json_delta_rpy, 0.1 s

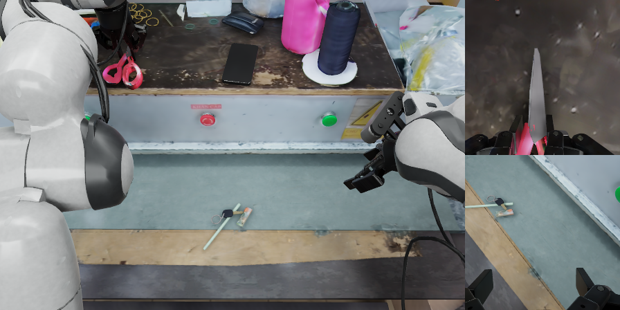R 430 -260 292, 28 36 -89, 78 -62 0, 88. L 767 283 335, 13 1 -99, 6 -100 0, 29. Camera -2 7 933, 59 0 -80, 0 -100 0

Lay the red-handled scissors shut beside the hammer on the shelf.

{"left": {"grip": 0.00}}
